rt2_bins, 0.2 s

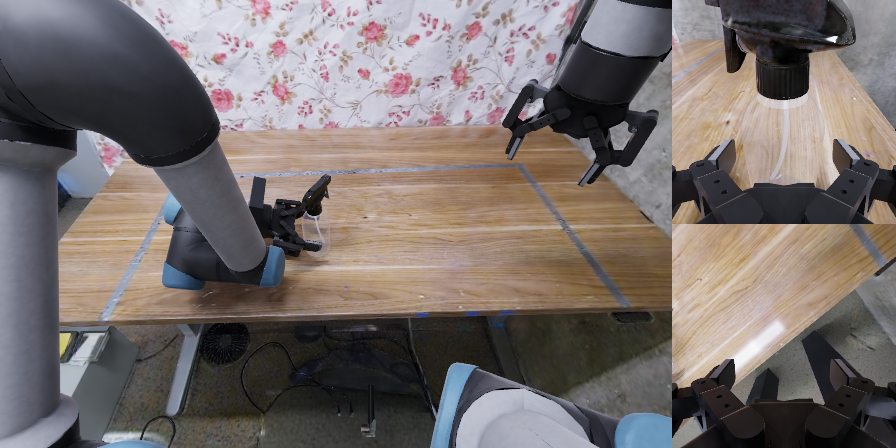R 336 -249 317, 5 0 -100, -66 -75 -3, 85. L 468 81 63, 4 -94 -34, -100 -4 0, 85. Camera -13 53 575, 70 -2 -72, -4 -100 -1

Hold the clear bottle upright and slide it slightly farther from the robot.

0 128 128 128 128 128 128 0 128 128 128 128 128 128 0
